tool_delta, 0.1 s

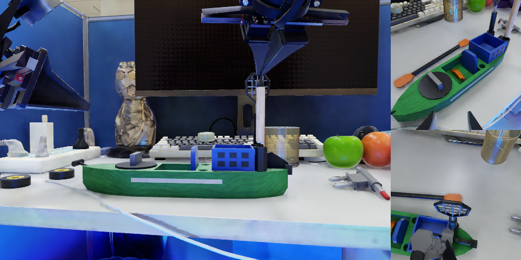R 89 -67 404, -4 65 76, 100 0 6, 3. L -142 -17 351, 69 34 64, 69 -1 -73, 26. Camera 111, 0 4 100, 100 0 0

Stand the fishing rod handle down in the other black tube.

R500500502500500500497 L500500500500500500499
